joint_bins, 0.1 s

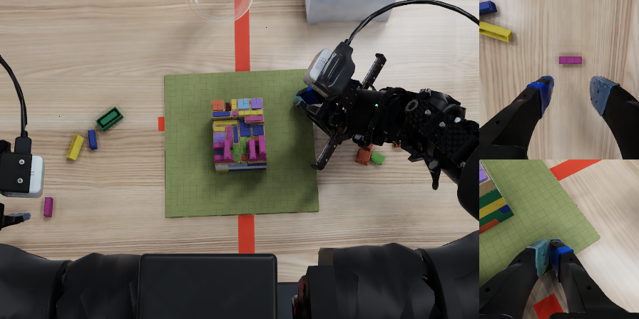R joints 29 28 -68 41 25 27 16, 317 -77 13, 42 67 -62, 85 -53 0, 0. L joints -30 -66 74 70 5 -42 -20, 186 263 41, -1 -39 -92, -100 3 -1, 33. Camera -15 -2 849, 29 1 -96, -3 -100 -1

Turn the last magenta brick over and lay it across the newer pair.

128 128 128 128 128 128 128 0 129 132 129 124 129 130 126 91
